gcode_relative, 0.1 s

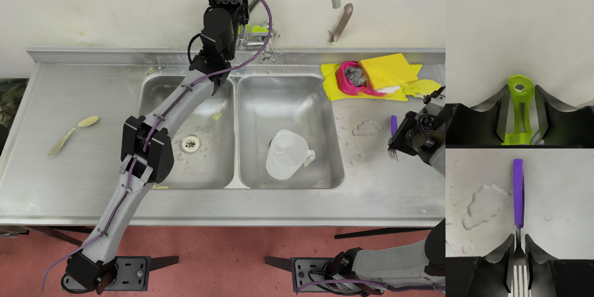R 354 -503 223, 61 -30 -74, -43 -90 1, 14. L 681 -34 432, 95 -13 29, -18 -98 12, 36. Camera 55 -5 870, 38 0 -92, 1 -100 0

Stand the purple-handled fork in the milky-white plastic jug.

T1 G91 G1 X-5.1 Y27.9 Z5.5 A1.2 B4.2 C2.6 S0.0
T2 G91 G1 X0.6 Y2.3 Z-0.3 A-0.2 B0.2 C0.6 S50.6
